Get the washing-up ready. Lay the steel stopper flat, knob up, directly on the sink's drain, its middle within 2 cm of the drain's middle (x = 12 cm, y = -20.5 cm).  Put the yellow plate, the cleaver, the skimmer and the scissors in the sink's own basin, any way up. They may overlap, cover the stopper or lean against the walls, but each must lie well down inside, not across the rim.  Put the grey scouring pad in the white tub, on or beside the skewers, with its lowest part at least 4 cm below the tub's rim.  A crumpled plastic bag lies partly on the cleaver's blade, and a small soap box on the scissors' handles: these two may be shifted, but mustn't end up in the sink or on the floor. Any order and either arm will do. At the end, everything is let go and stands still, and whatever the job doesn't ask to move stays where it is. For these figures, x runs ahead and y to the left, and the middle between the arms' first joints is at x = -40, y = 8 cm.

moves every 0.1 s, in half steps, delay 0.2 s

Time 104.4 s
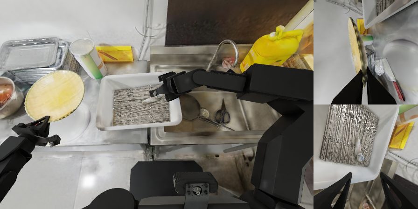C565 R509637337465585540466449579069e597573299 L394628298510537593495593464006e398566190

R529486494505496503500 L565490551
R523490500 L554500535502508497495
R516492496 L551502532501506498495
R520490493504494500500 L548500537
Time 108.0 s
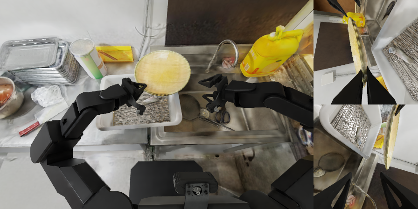C565 R549622328439560552460420546069e645582267 L492618328571537560472593475006e398627265

R533508491504494505500 L579484522501522498495
R524512498 L557490514500514500495
R517514494502498501500 L550490517502512501495
R518508492503494502500 L555490520502516501495
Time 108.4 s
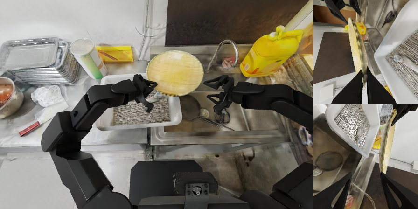C565 R554621326435556551460418541069e649585262 L503618330578537550469593479006e404627274

R523508492503494502500 L570488519502518501495
R521510496 L561488510503516499495
R517510491502494504500 L530504504501510498495
R519508490507490504500 L509518501
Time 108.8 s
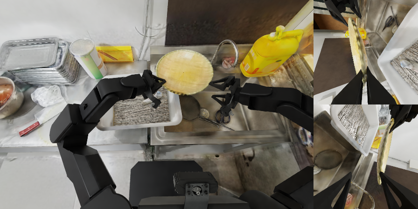C565 R559621326433553552461416537069e653587257 L511617333582538543467592482006e410625281

R522510490503494502500 L501528503
R521512496 L497528505
R513510498502498501500 L496524502
R509510496502494501500 L498518503
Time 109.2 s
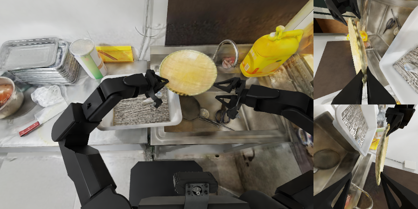C565 R562620324429549551461413531069e656589252 L513618333584536540468593484006e411626282

R515512497501498503500 L496522502
R516512500502498501500 L497524501
R515512497 L498522499
R515510497502498501500 L500520500
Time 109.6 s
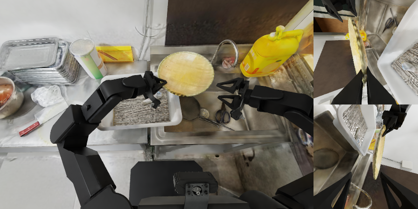C565 R564619323427547550462412528069e657590249 L511621334584536541468593483006e410627280

R512510500 L500518500
R507514500 L503514499
R500514500 L504508500
R498514499 L504506500
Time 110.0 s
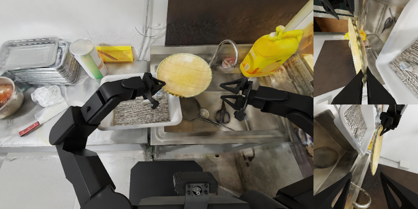C565 R567619323426545550463411525069e658591246 L510623334584537540468593483006e409628279

R498514499 L504508500
R498514499 L504508500
R500514500 L504508500
R500514500 L505508499
R499514502 L504506500
R500514500 L505506499
R500514500 L505504499
R499514502 L505504499
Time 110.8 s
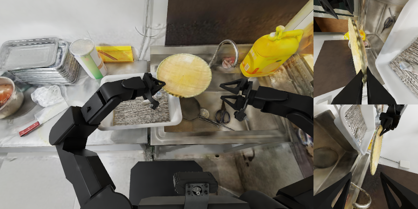C565 R567619323426545550462411525069e658591246 L511624334584537540467593483006e409628279

R500514500 L505504499
R500514500 L505504499
R499514502 L505504499
R500514500 L505502499
R500514500
R500514500
R480516514497500498476
R462520527498500496476
R450518531497498498488
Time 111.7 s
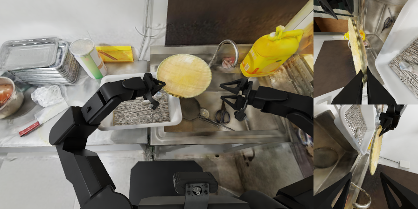C565 R567619323427545551463411525063e658591247 L511624334584537540467593483006e409628279

R454516529494496499500
R472516528
R488514521
R487516515
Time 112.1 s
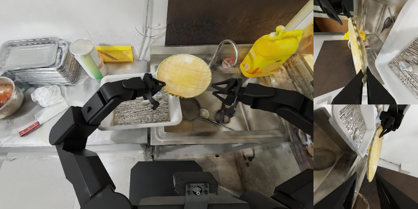C565 R559620327426546550461411524044e654590255 L511624334584537540467593484006e409628279

R487518515497502498500
R483518518
R483516513
R487518515
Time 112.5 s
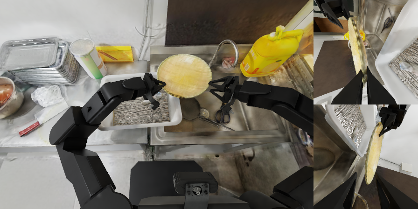C565 R556620329427546550460411524044e652589259 L511624334584537540467593484006e409628279

R487518515494500499500
R487518515494500499500
R491516511494500499460
R496516507494502499460
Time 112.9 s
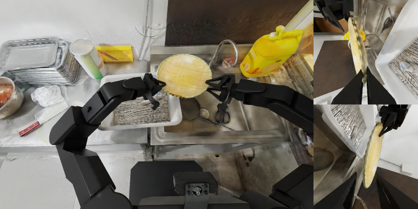C565 R554620331427547550460412524044e651589262 L511624334584537540467593484006e409628279

R499516506496502500471
R495510504497500501491
R495508504498498499494
R495508504498498499494
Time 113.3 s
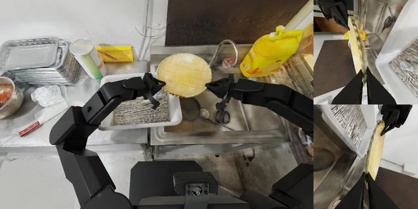C565 R554622332428548550460412526006e650588263 L511624334583537541467593484006e409628279

R495508504498500499494
R495508504
R495508501
R495508501
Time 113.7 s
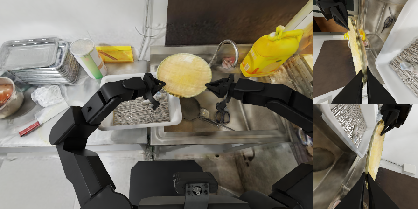C565 R554622332428548550460412526006e650588263 L511624334583537541467593484006e409628279

R494508503
R495508504
R495508504
R495508504
R494508503
R494508503
R495508501
R495508501
R495506501
R495506501
R495506501 L500500500500500500540
R495506501 L500500500500500500540
R495506501 L498500503502498501540
R499506502 L495500504502498501525
R501506503 L495500504500498500512
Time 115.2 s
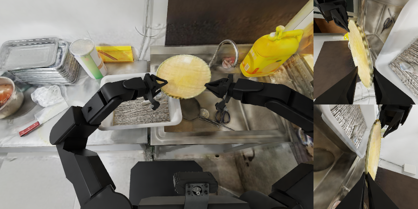C565 R553622332428548550460412526005e650588263 L511624334584537540466593484041e409628279

R501504503 L495500504
L495500504
L495500504
L495500504
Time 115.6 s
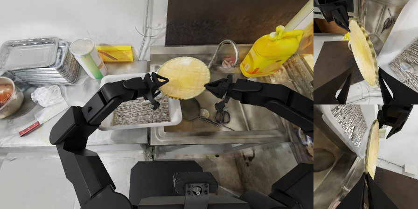C565 R553622332428548549460412526004e650589263 L511624334584537540467593484059e409628279

R528514507498496499496 L480490498
R555526513498492499496 L466480492
R573538514496494500496 L454472492
R565534512 L460470502504494500500
R563530515498502499496 L467456502504496500500
R560512516503492502496 L472450493
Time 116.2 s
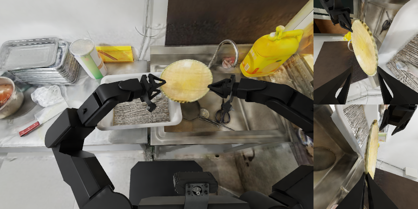C565 R560628333424550543457413525004e652591261 L507623331584538539467593483060e406626276

R573512521502494504496 L463438500
R565512523 L467452504504494500500
R560520520500504500496 L474454508
R557522514503494499496 L473450507
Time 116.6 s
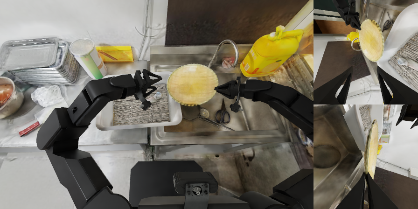C565 R570634335422551537455414523004e654593257 L503614329584537539467593484060e403621274

R570530519501496498496 L467430513
R561524519 L469448517501494498500
R547530518501502498496 L472452516
R536540514501494498496 L470448513
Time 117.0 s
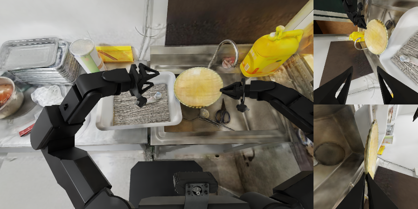C565 R579641337421552533452415521004e655595256 L500605328584537539466593485060e402615274

R543562518496498495496 L468430512
R537552512495502493496 L471450514501494498500
R520558509495502493496 L479474513501494498500
R502546513501496494496 L484494512
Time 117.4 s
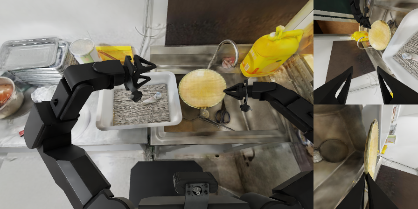C565 R588650339422554531450416521004e655598257 L498596328584537539466593485060e402610274

R496554516500494493496 L485496510
R503542511 L485496510
R508544509499500495496 L485496510
R504550514501498494496 L485496510
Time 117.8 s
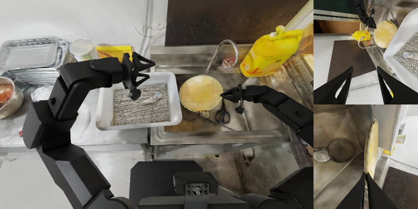C565 R588662340424559528445419522004e653601262 L497594329584537539466593485060e402609274

R499560518500498493496 L485496510
R497544510 L489496507
R499542509499498495496 L492496507
R503548515501498494496 L492496507
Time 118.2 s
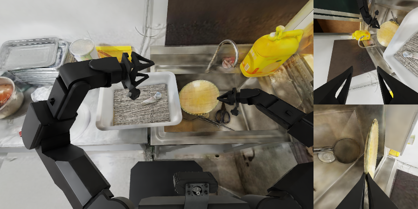C565 R589674342427563525441423523004e650604267 L496594329584537540466593485060e402609273

R500562521500498493496 L492496507
R499546509499498495496 L492496507
R502544508500498493496 L493496505
R503546515501498494496 L495496504
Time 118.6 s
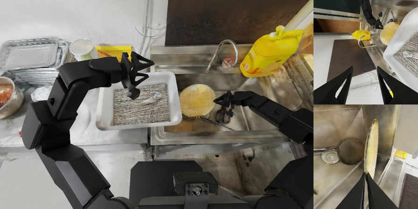C565 R589686343429567523437426523004e646609273 L496594329584537540467593484060e402609273

R500560523500498493496 L495496504
R498544512499498495496 L496496502
R501546510500500493496 L496498502
R504550514501498494496 L496498502
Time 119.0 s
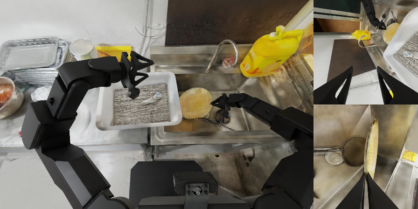C565 R589697345432571520433429523004e642614278 L496594330584537540467593484060e402609273

R505562519500500493496 L496498502
R499544511 L496498502
R501534505 L496498502
R507536508504500498496 L496498502
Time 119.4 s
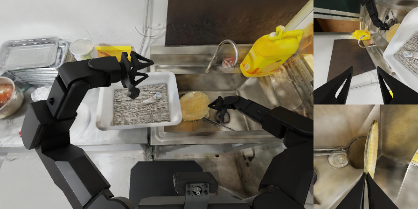C565 R589709346435574519430433524004e637619283 L496594330584537540467593484060e402609273

R510548510 L496498502
R508558502 L496498502
R510568494496500495496 L498498503
R510572490495500497495
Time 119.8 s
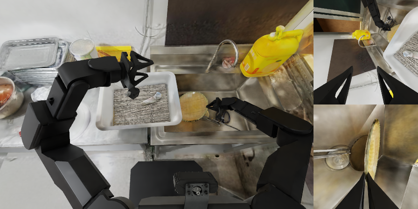C565 R589715348435573521430432521005e633625285 L496594330584537540467593484060e401609273

R508572491
R510572490495502497494
R514548492496504495494
R518526492496504495493
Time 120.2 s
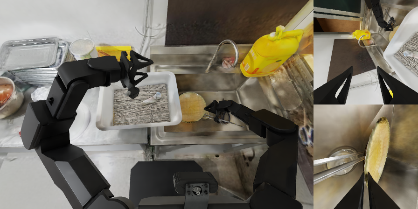C565 R588726348434573520430431520007e628632288 L495594330584537540467593484060e401609273

R516510493498502496540
R516510496498504496540
R514506496497502498534
R510500499498502499513
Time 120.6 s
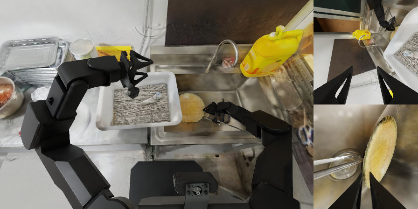C565 R589730347436574519429433521026e626636288 L495594330584537540467593484060e401609273

R511498501
R507498500
R506498501
R504498500
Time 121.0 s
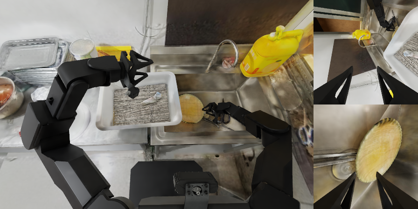C565 R590731347436575519429434522049e626636288 L495594330584537540467593484060e401609273

R521476496
R538456490
R540430491
R546414501
R522432501
R504436498
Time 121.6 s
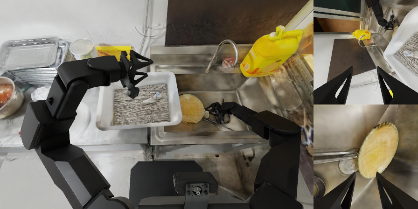C565 R595725345437575519429434524049e631631286 L495594330584537540467593484060e401609273

R502430492
R501412498
R510408503
R506418497e536454465
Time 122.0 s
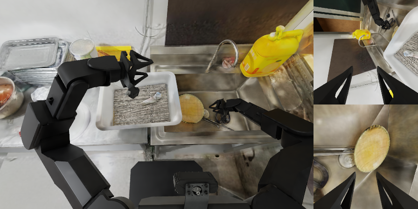C565 R596713345437575518429434524049e637621283 L495594330584537540467593484060e401609273

R501426494e530462469
R497440501504498505500
R499444506505498503500
R500450504
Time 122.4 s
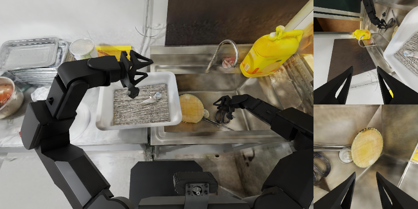C565 R598701344437576518428435524049e642613278 L495594330584537540467593484060e401609273

R501448503
R502452504
R501458503
R501464503
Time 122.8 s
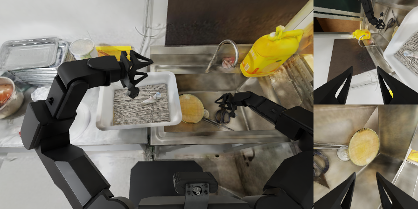C565 R598694344437576518428435523049e644610276 L495594330584537540467593484060e401609273

R502464504
R502464504
R502464504
R502466504
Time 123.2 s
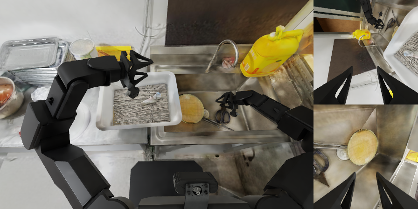C565 R598691344437576517428435523049e645608275 L495594330584537540467593484060e401609273

R502472504
R502478504
R501480503
R502480504
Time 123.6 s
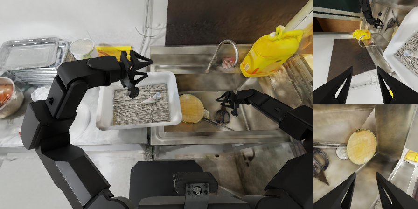C565 R598689344437576518428435523049e645607274 L495594330584537540467593484060e401609273

R502480504
R502480504
R502480504
R502480504
R502480504
R502480504
R502486504
R500494500
hold
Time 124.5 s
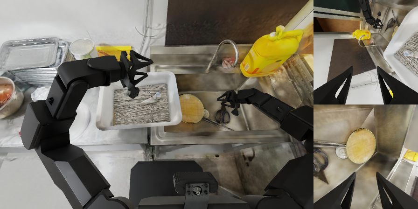C565 R598687345437575518428434523049e646606274 L495594330584537540467593484060e401609273

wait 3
L493504505497496501500e498496496
L473516524494488503500e493490489
L442534545484476507500e483480477
L405552570476460509500e475472463
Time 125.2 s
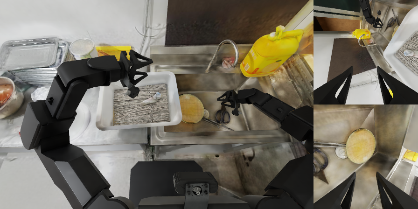C565 R598687344436575518428434522049e646606273 L494594331583537542467593483060e401608272

L369564580472450509500e470466453
L327580581467438509500e467464442
L285594570465428510500e464466433
L248602549463422513500e466468427
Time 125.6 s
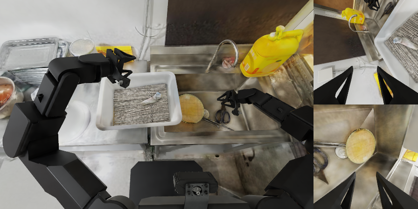C565 R598686345436575519428434522049e646606273 L474604344565550557469586460060e396602265

L224606515462418510500e468470424
L209610476463414509500e471476421
L202614433461412508500e473484418
L215612394461416508500e477492423
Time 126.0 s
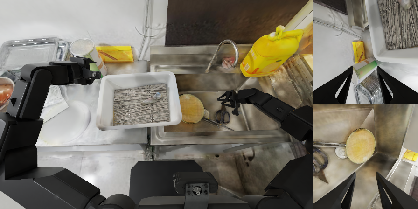C565 R598686345436575519428434522049e646606273 L424624352524570567493570429060e390596251

L242604366463422504500e482498427
L280596349467428502500e485504434
L316584346471438502500e489506443
L361568360477450500500e492508454
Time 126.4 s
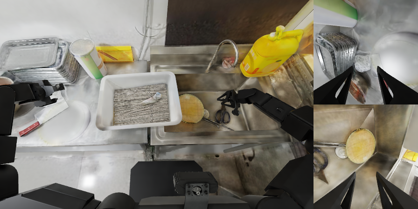C565 R598686345436575519428434522049e646606273 L370646330485586548535550421060e385594235

L405550392481462501500e496508467
L451530437489478499500e497506485
L483514477497492498500e499502495
L499504497
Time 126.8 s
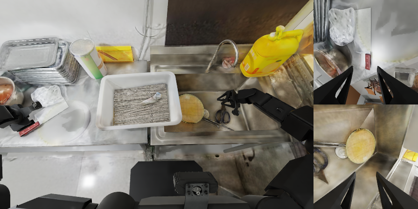C565 R598686345436575519428434522049e646606273 L343658305471592527559539429060e384596226

L503502502
L503502502
L503502502
L505502503
L505502503
L505502503
L505502503
L505502503
L505500503
L503500502
hold
